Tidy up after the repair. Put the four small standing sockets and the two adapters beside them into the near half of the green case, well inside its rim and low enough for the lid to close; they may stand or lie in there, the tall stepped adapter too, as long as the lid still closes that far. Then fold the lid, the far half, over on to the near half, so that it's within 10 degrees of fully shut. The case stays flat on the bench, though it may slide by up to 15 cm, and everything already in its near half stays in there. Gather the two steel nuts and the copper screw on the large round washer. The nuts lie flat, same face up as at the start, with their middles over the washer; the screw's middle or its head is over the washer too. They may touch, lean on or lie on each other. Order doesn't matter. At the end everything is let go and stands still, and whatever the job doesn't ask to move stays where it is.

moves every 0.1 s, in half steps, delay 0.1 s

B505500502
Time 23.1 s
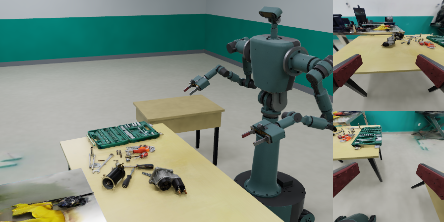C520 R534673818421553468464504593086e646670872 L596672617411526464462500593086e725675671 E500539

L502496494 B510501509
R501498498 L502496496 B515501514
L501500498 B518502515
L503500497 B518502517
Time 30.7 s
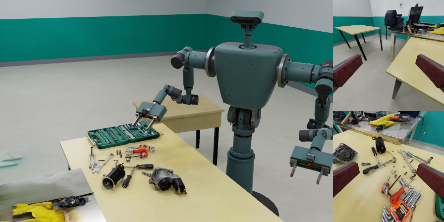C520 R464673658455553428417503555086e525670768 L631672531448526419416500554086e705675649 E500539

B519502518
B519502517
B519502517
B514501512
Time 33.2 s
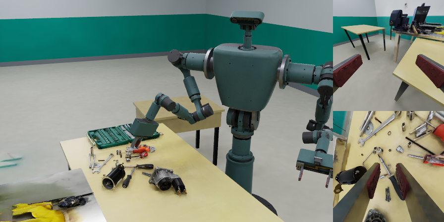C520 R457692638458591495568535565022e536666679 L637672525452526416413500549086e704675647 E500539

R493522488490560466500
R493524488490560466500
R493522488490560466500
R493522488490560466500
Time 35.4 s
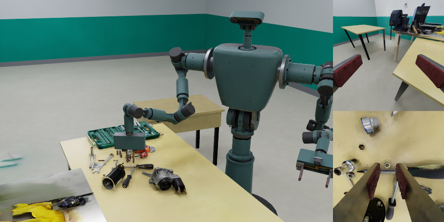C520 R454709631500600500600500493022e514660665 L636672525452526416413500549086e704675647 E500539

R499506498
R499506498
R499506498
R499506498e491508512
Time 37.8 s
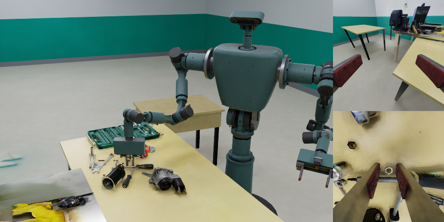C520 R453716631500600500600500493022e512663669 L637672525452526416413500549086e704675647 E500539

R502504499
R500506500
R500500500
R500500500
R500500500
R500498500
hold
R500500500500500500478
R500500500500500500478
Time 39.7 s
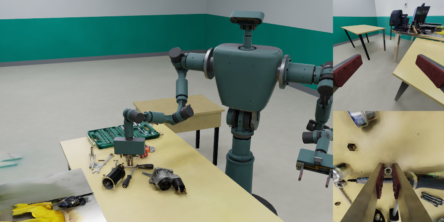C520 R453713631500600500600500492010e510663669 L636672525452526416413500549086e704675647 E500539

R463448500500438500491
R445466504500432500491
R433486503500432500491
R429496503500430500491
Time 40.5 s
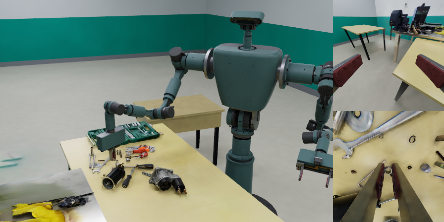C520 R427706632501600500554499584010e483657673 L637672525452526416413500549086e704675647 E500539

R427500504500430500491
R429506503500432500491
R431514504500430500491
R456530504500454500491
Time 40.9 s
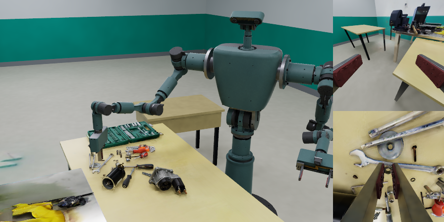C520 R412708633501600500500500600010e470651676 L636672525452526416413500549086e704675647 E500539

R478544501500480500491
R493538499500490500491
R500524500e493502513
R500510500500500500514e492502511
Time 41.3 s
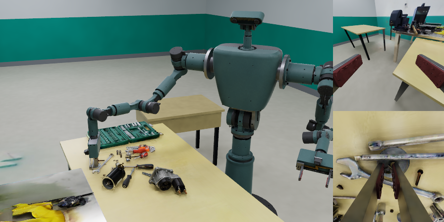C520 R409714632500600499490501600010e467649677 L636672525452526416413500549086e704675647 E500539

R498502501500500500505
hold
hold
hold
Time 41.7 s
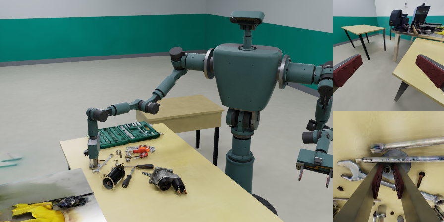C520 R409715632500600500490500600016e466649678 L636672525452526416413500549086e704675647 E500539

hold
R500482500
R500462500
R516438525
R535422549
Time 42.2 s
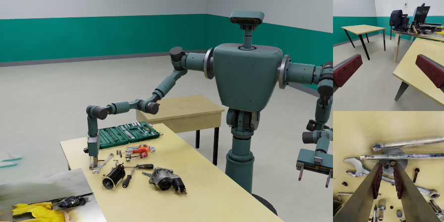C520 R410706634500600499490501600016e467652680 L637672525452526416413500549086e704675647 E500539

R553454578500500500509
R568490602500498500509
R571504607e544570588
R570506605e546560587
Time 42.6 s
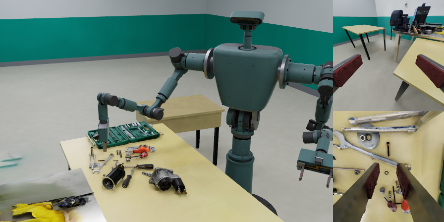C520 R423701653500600499489501599024e474663691 L637672525453526416413500549086e704675647 E500539

R547522572
R524538535
R510534513
R502524503
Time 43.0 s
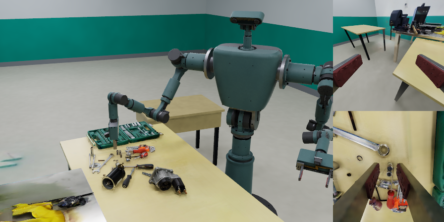C520 R430706665500600500490500599024e480670702 L636672525452526416413500549086e704675647 E500539

R501512502
hold
hold
hold
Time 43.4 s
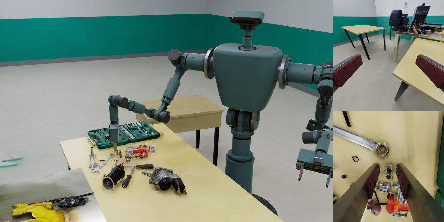C520 R430708665500600500490500599024e482671704 L636672525452526416413500549086e704675647 E500539

R505512502500504500500
R510524506500508500500
R506524503
R503520501
R500512500500500500476
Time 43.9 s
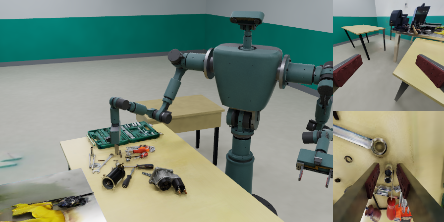C520 R431712665500600499493501600024e484672705 L636672525452526416413500549086e704675647 E500539

R500502500500500500476
R500500500500500500490
R500500500500500500491
R500500500500500500491
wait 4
R500484500
R500468500
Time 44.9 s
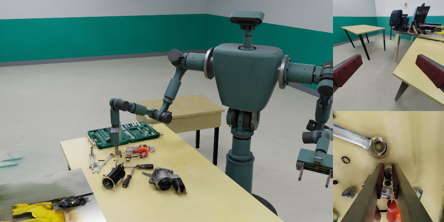C520 R431712665500600500493500600010e483672704 L636672525452526416413500549086e704675647 E500539

R503434505
R502406508500496500491
R514426549500488500491
R528454590500484500491
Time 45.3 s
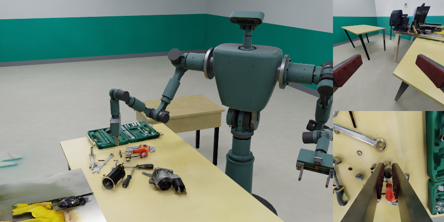C520 R433696669500600499488501599010e481671705 L637672525453526416413500549086e704675647 E500539

R535478609500486500491
R536496615500486500491
R537500617500484500491
R537500617500484500491
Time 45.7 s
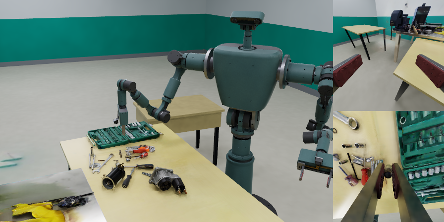C520 R440694693500600499476501597010e484673722 L637672525453526416413500549086e705675647 E500539

R537500617502484499491e531496629
R537500617502484499491e536484643
R535504618500484500491
R537508617500484500491
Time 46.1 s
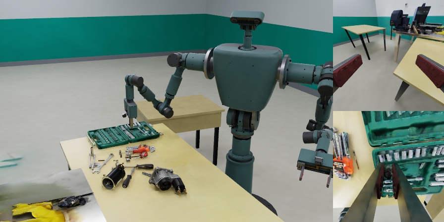C520 R448694719501600499464501593010e494671747 L637672525453526416413500549086e704675647 E500539

R530540586503486501491e579462618
R519572556502488499491e581456606
R514568533501492497491
R506552510
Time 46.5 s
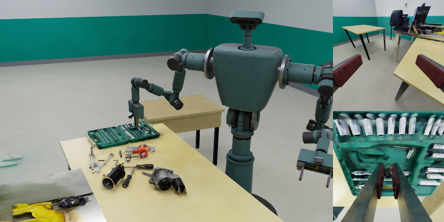C520 R453705733501600500456501590010e507665767 L637672525452526416413500549086e704675647 E500539

R501534502e509474536
R500520500e496466546
R501508502503498501514
R501502502503500501507
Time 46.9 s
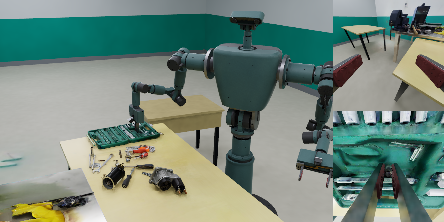C520 R453710733501600500456501590016e510661773 L637672525452526416413500549086e704675647 E500539

Re492480523
Re492480523
hold
hold
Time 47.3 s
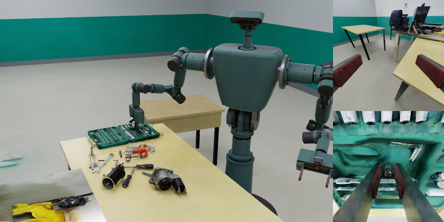C520 R453710733500600500456500590017e509659775 L637672525452526416413500549086e704675647 E500539

hold
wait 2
R500482500
R500464500
R487456457498502501500e436484504
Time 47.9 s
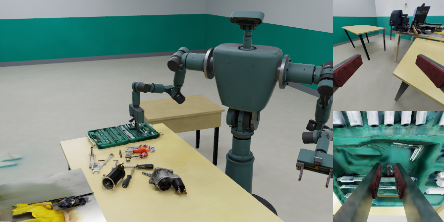C520 R453707733501600500456500590017e504659774 L637672525452526416413500549086e704675647 E500539

R475454415498506501500e400496473
R469474391500506500508
R464492378500508500508
R463496374498508501500
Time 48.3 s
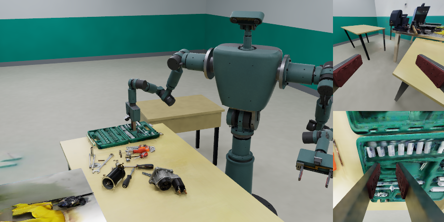C520 R447701711501600499462501593025e488661763 L636672525452526416413500550086e704675647 E500539

R464496371498508501500
R464498371498510501500
R465498373498510501500
R467500376500508500500
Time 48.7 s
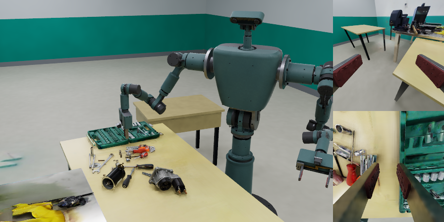C520 R440701683501600499469502595025e474665739 L636672525452526416413500549086e704675647 E500539

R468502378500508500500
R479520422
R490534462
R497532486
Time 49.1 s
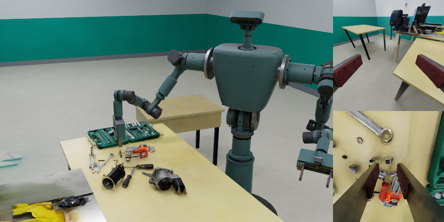C520 R435705665501600499472501596025e469665722 L637672525453526416413500549086e704675647 E500539

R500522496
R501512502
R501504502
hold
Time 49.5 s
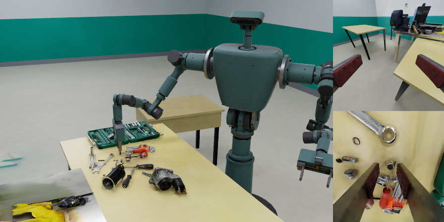C520 R435707664501600499472501596025e470666722 L637672525453526416413500549086e705675647 E500539

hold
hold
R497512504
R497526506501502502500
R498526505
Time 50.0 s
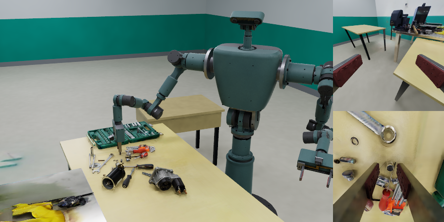C520 R434710665500600499473501596025e470666722 L637672525453526416413500549086e705675647 E500539

R501522502
R501512502500500500475
R501502502500500500475
R500500500500500500489
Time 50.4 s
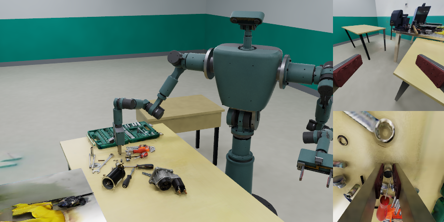C520 R435713665500600499473501596012e471667723 L637672525453526416413500549086e705675647 E500539

R500500500500500500489
R500500500500500500489
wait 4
R500482500
R498464501
R505442529500498500490
R511426558500494500490
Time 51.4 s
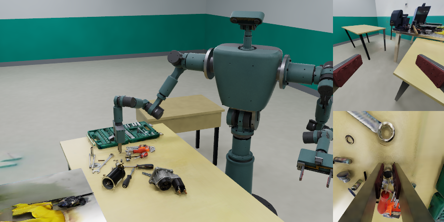C520 R435706667500600499471501596012e471666726 L637672525453526416413500549086e705675647 E500539

R518454591500492500490
R524488617500492500490
R526498625500492500490
R526500625500492500490
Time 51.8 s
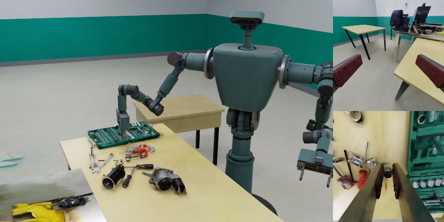C520 R440700690500600499466501594012e475664743 L637672525453526416413500549086e705675647 E500539

R527502627502492499490
R527502627502492499490
R528500629502492499490
R527500627502494499490
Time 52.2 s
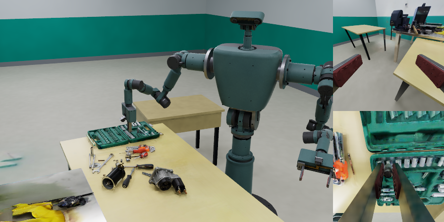C520 R445700718500600500459500591012e489659767 L637672525453526416413500549086e704675647 E500539

R526514621502494499490
R526526609500494500490
R515538565e554452557
R506548519e516460537
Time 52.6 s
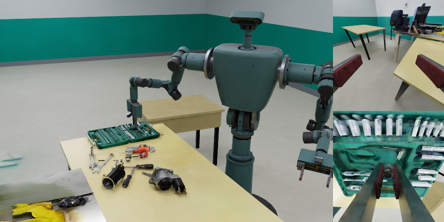C520 R450705739500600499456501590012e504652782 L637672525452526416413500549086e704675647 E500539

R503538505
R502522503
R501510502500498500514e487468521
R500504500500498500507e479456528
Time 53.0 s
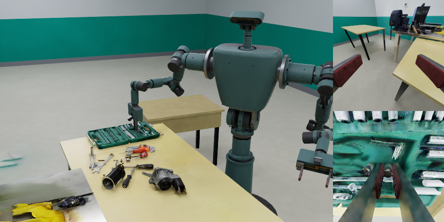C520 R450710739500600499456501590017e506647786 L636672525452526416413500549086e704675647 E500539

hold
hold
hold
hold
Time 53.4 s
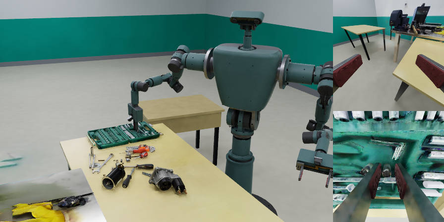C520 R450710740500600500455500590019e504642789 L636672525452526416413500549086e704675647 E500539

R500482500
R500464500
R498456460500502500500e448480502
R498452419e416496481
R495472393500500500511
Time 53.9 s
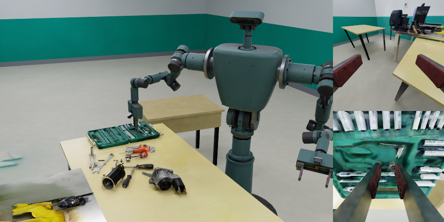C520 R450702732500600500457501590019e495642786 L636672524452526416413500549086e704675647 E500539

R492492376500502500511
R493498373500502500500
R496500371500502500500
R493498369
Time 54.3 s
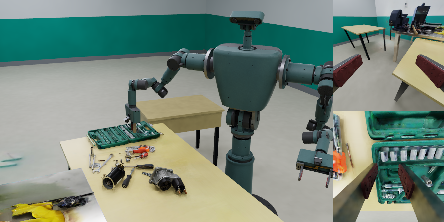C520 R450701704501600500460501592030e476649769 L636672525452526416413500549086e704675647 E500539

R493496366498502501500
R494496368498504501500
R495498369
R495498369498504501500
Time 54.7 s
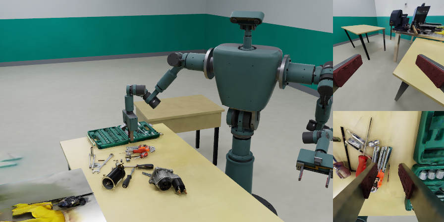C520 R449701677501600499461501592030e465657742 L636672525452526416413500549086e704675647 E500539

R496496367
R497504376500502500500
R498510382500504500500
R500526427
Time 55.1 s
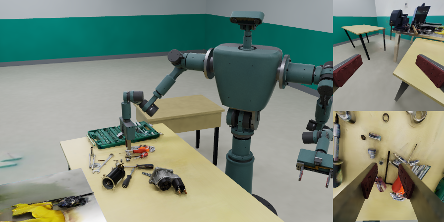C520 R448702650501600500465500594030e463660719 L637672525452526416413500549086e704675647 E500539

R500540472
R499534494
R500522500
R500510500
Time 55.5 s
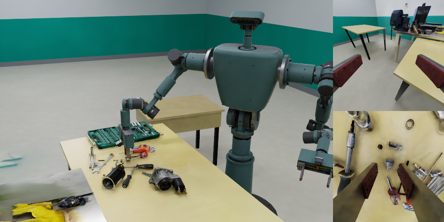C520 R448708645501600499465501594030e464660712 L638672525453526416413500549086e705675647 E500539

hold
hold
hold
R499516503498504501500
R500530504498508501500
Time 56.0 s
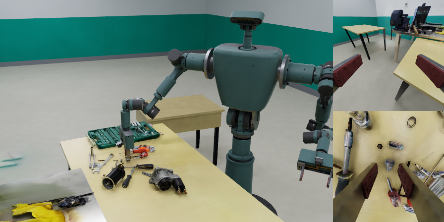C520 R448710645500600499465501594030e465661713 L638672525453526416413500549086e705675647 E500539

R500528504
R499522503
R501512502500500500470
R501502502500500500470
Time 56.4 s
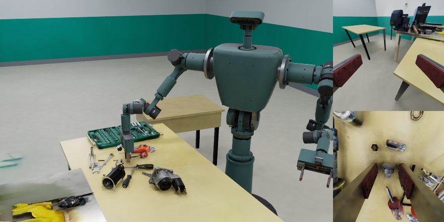C520 R448715646500600499468501595017e466662715 L637672525453526416413500549086e705675647 E500539

R500500500500500500484
R500500500500500500484
R500500500501500502484
hold
hold
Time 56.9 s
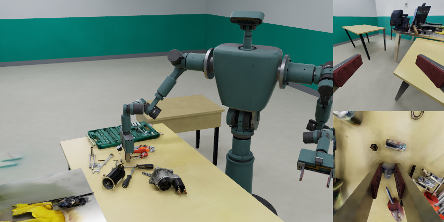C520 R448715646500600499467501595017e466662714 L637672525453526416413500549086e705675647 E500539

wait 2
R500482500
R500464500
R502428515500520500490
R503400530500540500490
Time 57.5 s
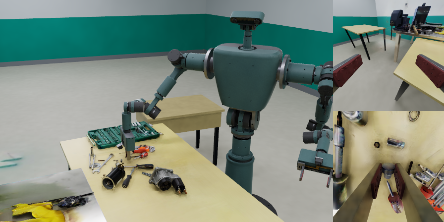C520 R449707647500600500474500597017e466662715 L637672525453526416413500549086e705675647 E500539

R511432574500552500490
R519472613500560500490
R520490628500564500490
R522498630500564500490
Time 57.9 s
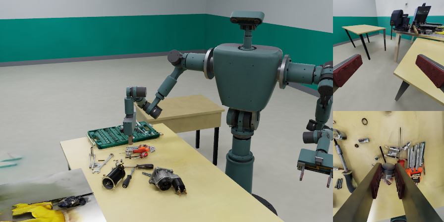C520 R452697667500600499519501598017e471665726 L638672525453526416413500549086e705675647 E500539

R523502632502562499490
R524502631501562497490
R523502629500562500490
R524502631500564500490
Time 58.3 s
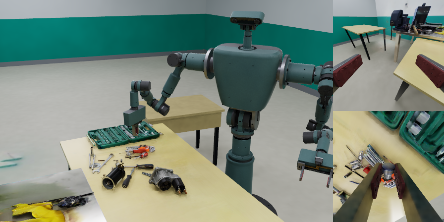C520 R456697696500600499563501578017e486668746 L637672525453526416413500549086e705675647 E500539

R523528615502562499490e607506573
R518556595502560499490e618504556
R510562551500538500490
R506558515500514500490
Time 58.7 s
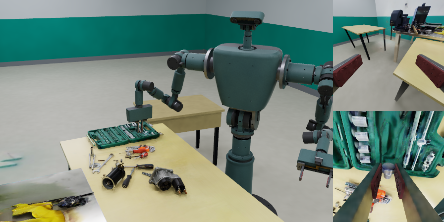C520 R460704715500600500587500549017e503669759 L637672525453526416413500549086e704675647 E500539

R504540503
R501524502
R500512500500500500514
R502504499500500500508
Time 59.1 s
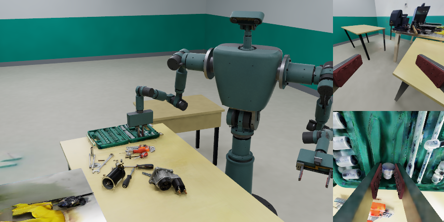C520 R460712716500600500590500544022e510669761 L636672524452526416413500549086e704675647 E500539

hold
hold
hold
hold
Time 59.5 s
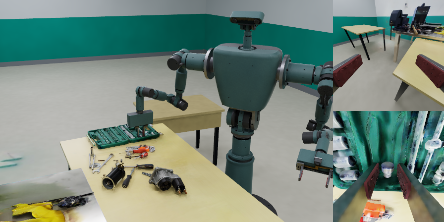C520 R460712716500600500590500544025e509669760 L636672524452526416413500549086e704675647 E500539

R500482500
R500466500
R490452469502506499500
R480440440500512500500
R470464409498512501500
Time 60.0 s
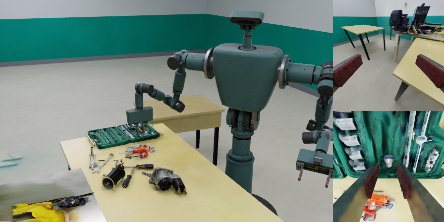C520 R459702710500600500592500540025e501671752 L636672524452526416413500549086e704675647 E500539

R466490386500512500500
R465496382500512500500
R464498383498514501500
R466500382500514500500
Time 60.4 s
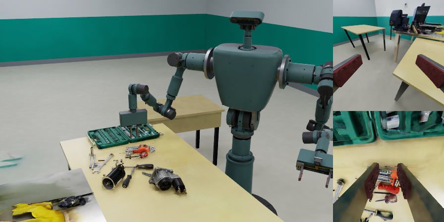C520 R451701686500600500595500530025e488674729 L636672524452526416413500549086e704675647 E500539

R465498380500514500500e471492383
R465498380498514501500e477484386
R465498380498514501500
R470508390500514500500
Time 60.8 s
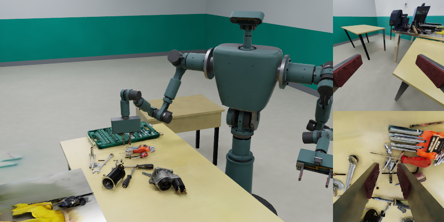C520 R444701660501600500598499519025e483671707 L636672524452526416413500549086e704675647 E500539

R473518398500514500500
R483530441500508500500
R495542482
R499534498
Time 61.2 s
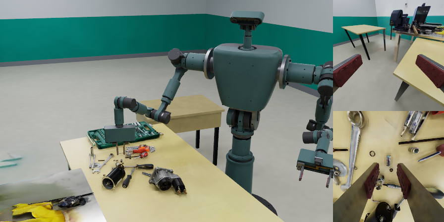C520 R440707645500600500599500514025e480668696 L637672525453526416413500549086e704675647 E500539

R500520500
R500510500
hold
hold
